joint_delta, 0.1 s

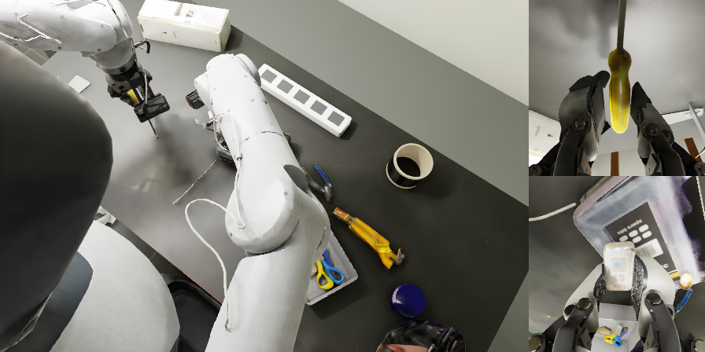R joints 10 -108 -38 -45 21 -16 66, 446 90 89, 1 0 -100, 96 -27 0, 24. L joints -31 -33 48 -101 58 -56 -20, 384 337 121, 0 0 -100, -93 37 0, 18. Camera 154 -204 961, 28 21 -94, 60 -80 0

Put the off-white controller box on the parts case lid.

R465459494577498479514476 L500500500500500500500482
